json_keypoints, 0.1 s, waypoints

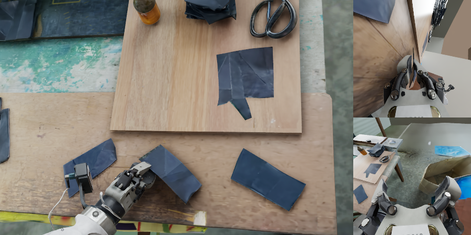R 453 -354 283, 93 23 -28, 24 -97 -1, 126. L 381 293 30, 83 -39 -40, 36 -17 92, 2. Camera 165 5 885, 34 24 -91, 8 -97 -23
{"right": {"points": [341.2, -382.2, 317.0, 435.2, -283.2, 283.8, 470.5, -425.0, 282.5]}, "left": {"points": [281.0, 339.3, 78.0, 384.6, 291.0, 39.8, 376.6, 294.8, 19.8]}}

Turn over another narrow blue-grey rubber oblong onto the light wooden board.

{"left": {"points": [283.1, 341.0, 74.7, 386.6, 292.8, 36.4, 379.4, 296.2, 18.0]}}
